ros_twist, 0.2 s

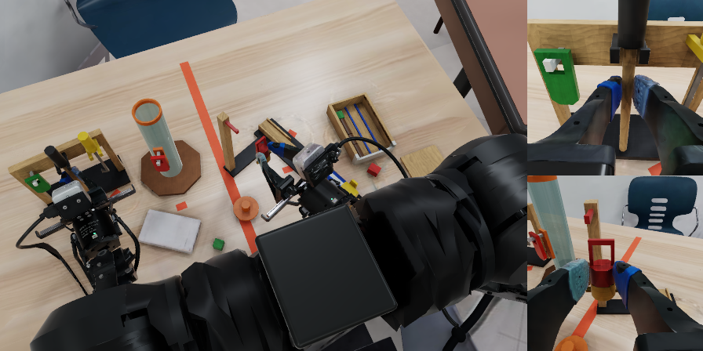R 267 -61 163, 92 39 -5, 39 -92 -3, 20. L 380 252 106, 99 14 0, 14 -99 0, 8. Camera -46 67 798, 39 -16 -91, -37 -93 0

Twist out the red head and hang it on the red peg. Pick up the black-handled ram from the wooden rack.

right_twist: {linear: {x: 0.008, y: 0.054, z: 0.045}, angular: {x: 0.21, y: -0.65, z: -0.10}}
right_gripper: {position: 0.000}
left_twist: {linear: {x: 0.000, y: 0.000, z: 0.000}, angular: {x: 0.00, y: 0.00, z: 0.00}}
left_gripper: {position: 0.000}
